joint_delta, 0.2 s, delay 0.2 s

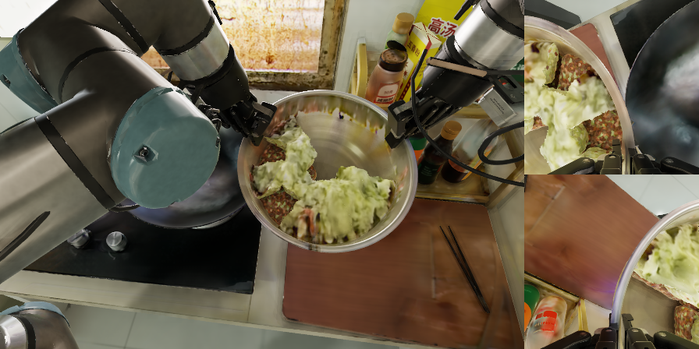R joints 83 -98 95 -87 -73 -37, 455 -152 362, 3 29 -96, -50 83 23, 7. L joints 50 -102 102 -107 -95 -21, 433 79 370, 16 -26 -95, 35 92 -19, 8. Camera 86 -6 762, 56 12 -82, 14 -99 -6

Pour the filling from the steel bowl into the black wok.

R526496504461505554493 L534506485503497562492
